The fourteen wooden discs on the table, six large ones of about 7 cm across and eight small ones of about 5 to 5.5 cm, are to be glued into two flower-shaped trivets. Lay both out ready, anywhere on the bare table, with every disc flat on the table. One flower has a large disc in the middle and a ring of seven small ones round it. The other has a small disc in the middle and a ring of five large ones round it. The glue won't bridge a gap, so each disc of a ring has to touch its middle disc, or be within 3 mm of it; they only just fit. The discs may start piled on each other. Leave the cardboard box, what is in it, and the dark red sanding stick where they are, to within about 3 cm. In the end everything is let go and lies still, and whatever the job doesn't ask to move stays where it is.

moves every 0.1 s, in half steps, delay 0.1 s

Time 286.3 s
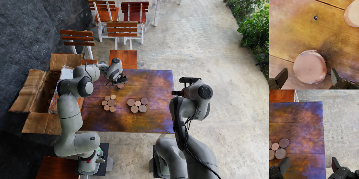C560 R583731373503589546600499496087e559680224 L469821447501600499405500469088e418691359

L499516496
L498516498
L498512500
L497508504
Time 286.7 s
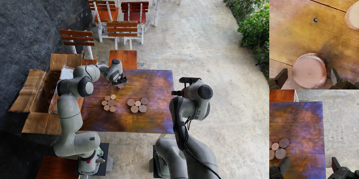C560 R583731373503589546600499496087e559680224 L469823445501600499405500469088e418691359

L497506506
L497506507
L497506507
L499504506
L501504504
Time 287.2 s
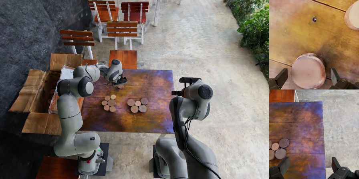C560 R583731373503589546600499496087e559680224 L468824445500600500405500468088e418691359

L504502503
L504500503
L501498504
L499498506
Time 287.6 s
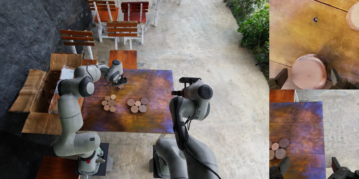C560 R583731373503589546600499496087e559680224 L469824445500600500405500468088e419691359

L497498506
L499498504
hold
hold
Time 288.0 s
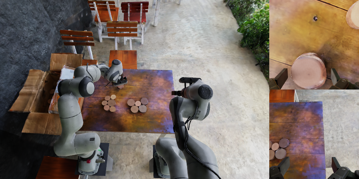C560 R583731373503589546600499496087e559680224 L469824446500600500405500468088e419691359

hold
hold
L500500498498500500460
L500500498498500500460
L500500498498500500460
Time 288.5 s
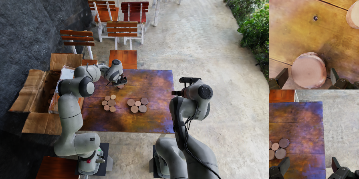C560 R583731373503589546600499496087e559680224 L469824446500600500405500468078e419691359

L500500498498500500460
L499496496498500500460
L499498496498500500460
L499498496498500500460
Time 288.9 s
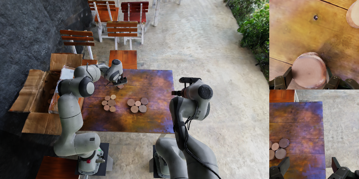C560 R583731373503589546600499496087e559680224 L469823446500600501405500468069e419691359

L499498496
L499498496
L499498496
L499498496
L501486494
L501474494
L512456488498502500490
L524444482498504498490
